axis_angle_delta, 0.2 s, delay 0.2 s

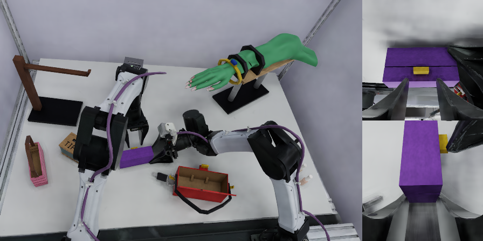R 315 102 22, -19 94 -26, 98 20 -1, 36. L 344 164 78, -15 -4 -99, 22 -98 1, 39. Camera -118 200 859, 56 -21 -80, -11 -98 18

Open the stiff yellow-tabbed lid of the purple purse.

right position: 0.0 0.0 0.0; gripper: 0.0
left position: -0.3 0.2 -1.8; rotation: 0.10 0.79 0.61 0.6; gripper: 3.9
